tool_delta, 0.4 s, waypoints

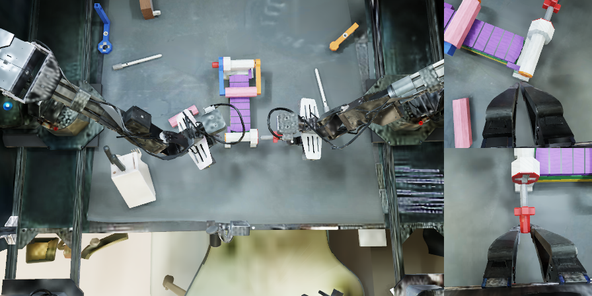R 162 973 212, -51 86 -1, -3 -1 100, 13. L -23 973 210, 58 78 22, 42 -6 -91, 0. Camera 1039, -1 98 18, 100 1 0

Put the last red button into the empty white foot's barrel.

R503502502499500500487 L504502503500499500500
